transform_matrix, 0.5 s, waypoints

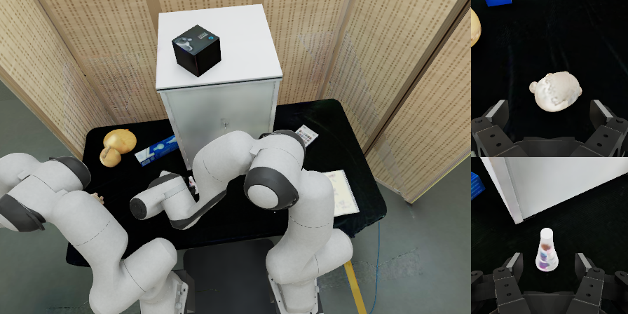R 369 139 144, 57 -32 -76, -48 -88 0, 56. L 399 627 92, 18 -62 -77, -96 -28 0, 85. Camera -158 -39 1191, 52 -4 -85, -11 -99 -2
right matrix: 0.665 -0.484 0.570 0.369 -0.367 -0.875 -0.315 0.139 0.651 0.001 -0.759 0.144; gripper: 0.056
left matrix: 0.215 -0.961 0.176 0.399 -0.736 -0.278 -0.618 0.627 0.642 0.003 -0.766 0.092; gripper: 0.085

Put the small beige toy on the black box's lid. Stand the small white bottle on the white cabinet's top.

right matrix: 0.672 -0.486 0.559 0.409 -0.376 -0.874 -0.308 0.120 0.639 -0.003 -0.770 0.083
left matrix: 0.216 -0.961 0.171 0.398 -0.733 -0.275 -0.622 0.571 0.645 0.009 -0.764 0.033
